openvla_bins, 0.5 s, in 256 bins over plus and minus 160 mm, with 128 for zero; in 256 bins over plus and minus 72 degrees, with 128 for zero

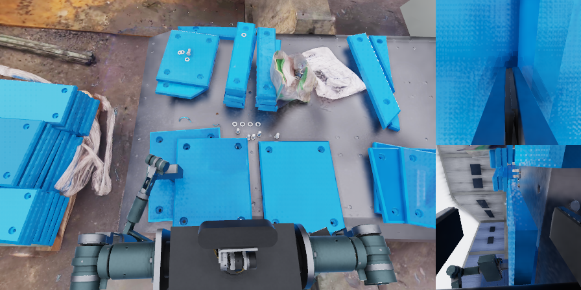R 196 449 1228, -6 -92 39, -2 39 92, 66. L -228 174 1359, 18 40 90, 98 -8 -17, 0. Camera 1396, 1 -36 -93

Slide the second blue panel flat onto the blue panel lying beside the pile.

128 128 128 128 128 128 209 140 126 128 129 128 129 0
